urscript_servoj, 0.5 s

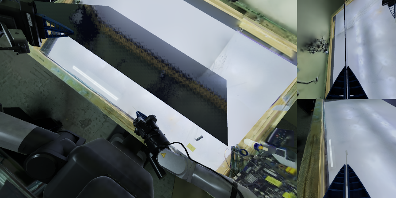R joints 83 -160 -73 -145 -1 30 -7, 227 85 39, 16 81 -57, 98 -19 0, 3. L joints 80 101 104 -76 -26 -85 21, 357 387 335, 50 -65 -58, -76 -1 -65, 3. Camera 351 18 714, -5 10 -99, 58 -80 -11
servoj([1.4440, -2.7947, -1.2700, -2.5304, -0.0245, 0.5221, -0.1184]) # right
rq_move(248) # right
servoj([1.3894, 1.7652, 1.8149, -1.3313, -0.4475, -1.4867, 0.3743]) # left
rq_move(248) # left

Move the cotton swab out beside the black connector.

servoj([1.4652, -2.4881, -1.1832, -2.5248, 0.0510, 0.2617, -0.1783]) # right
rq_move(255) # right
rq_move(255) # left
